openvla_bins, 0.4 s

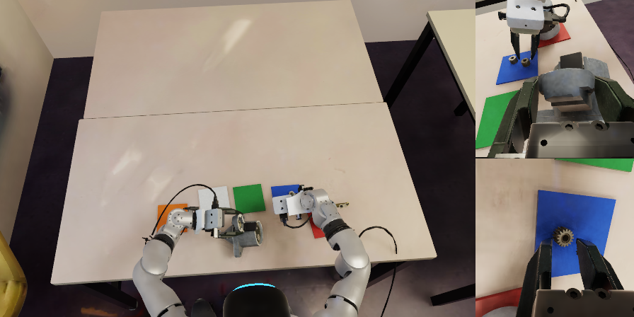R 162 141 1127, -31 17 94, -15 -98 13, 23. L 4 183 1019, 96 7 27, 1 96 -29, 50. Camera 1085, 0 -48 -88

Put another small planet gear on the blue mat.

122 126 98 104 111 153 70 128 128 128 128 128 128 95
